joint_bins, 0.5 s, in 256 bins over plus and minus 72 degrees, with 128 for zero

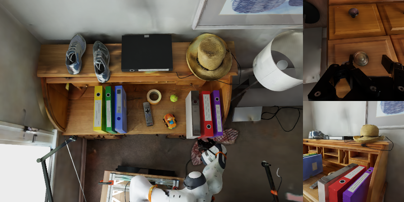R joints -81 66 25 -98 62 151 -135, 428 -460 65, 71 19 -68, -14 98 13, 65. Camera 261 -41 1794, 24 3 -97, 10 -99 0

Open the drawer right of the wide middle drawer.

128 128 128 128 128 128 128 72
